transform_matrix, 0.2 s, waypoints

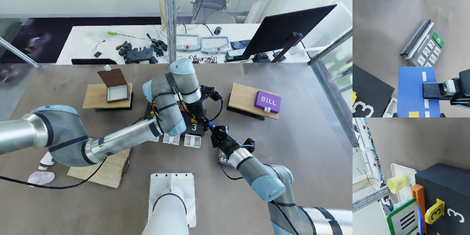R 349 -207 239, 77 31 -55, -62 21 -75, 3. L 357 -164 240, -44 -36 -82, -78 -30 55, 54. Camera 192 -36 802, 35 0 -94, -1 -100 -1
right matrix: 0.118 -0.623 0.773 0.349 -0.926 0.212 0.312 -0.207 -0.358 -0.753 -0.552 0.239; gripper: 0.003
left matrix: 0.448 -0.779 -0.439 0.357 -0.882 -0.304 -0.360 -0.164 0.147 0.549 -0.823 0.240; gripper: 0.054

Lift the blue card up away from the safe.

right gripper: 0.000
left matrix: 0.448 -0.778 -0.440 0.357 -0.882 -0.304 -0.360 -0.164 0.146 0.550 -0.822 0.240; gripper: 0.078
